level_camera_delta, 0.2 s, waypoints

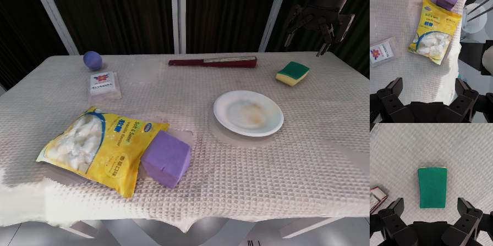R 342 222 494, 1 100 1, 67 0 -74, 85. L -278 18 234, 2 100 -2, 2 -2 -100, 85. Camera 319, -1 74 68, 100 2 0

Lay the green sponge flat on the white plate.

R505527503499500501501
